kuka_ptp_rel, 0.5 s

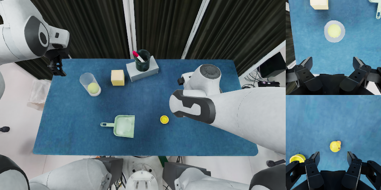R joints -1 -2 9 -158 3 155 -57, 386 -194 86, -1 1 -100, 30 -95 -1, 58. L joints 26 -11 -10 -134 -2 123 57, 457 383 273, 0 1 -100, -100 -10 0, 85. Camera 111 4 856, 37 3 -93, 8 -100 0

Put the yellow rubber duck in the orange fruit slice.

R: PTP_REL {A1 0.22, A2 -0.02, A3 -0.07, A4 0.02, A5 -0.04, A6 -0.03, A7 0.14}
R: GRIP(57.9)
L: PTP_REL {A1 0.00, A2 0.03, A3 -0.02, A4 0.06, A5 0.07, A6 -0.22, A7 0.03}
L: GRIP(85.0)
